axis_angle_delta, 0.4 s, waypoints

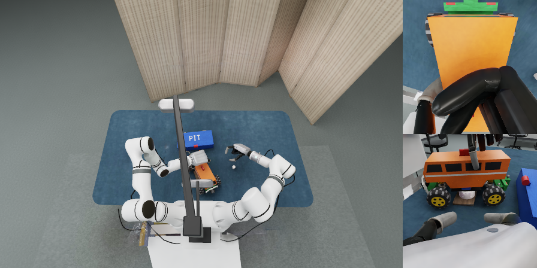R 368 -187 116, -34 84 -43, 92 38 0, 42, tips -2 89 131, -16 126 153, -14 79 81, -30 80 71, -46 83 61. L 307 -1 135, -15 -8 -98, 44 -90 0, 78, tips 4 74 139, 17 145 150, 18 80 81, 34 81 71, 54 79 71. Camera -100 -13 1288, 48 0 -88, -2 -100 -1

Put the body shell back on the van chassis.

right position: 0.0 0.0 0.0; rotation: 0.87 0.04 0.50 0.1; gripper: 4.8; thumb: 0.0 0.0 0.0; index: 0.0 -0.1 0.0; little: 0.0 0.0 0.0
left position: -0.1 0.1 -0.6; rotation: 0.10 0.82 0.57 0.2; gripper: 9.5; thumb: 0.1 -0.5 0.2; index: -0.1 0.5 0.0; ring: 0.0 0.0 0.0; little: 0.0 0.0 0.0
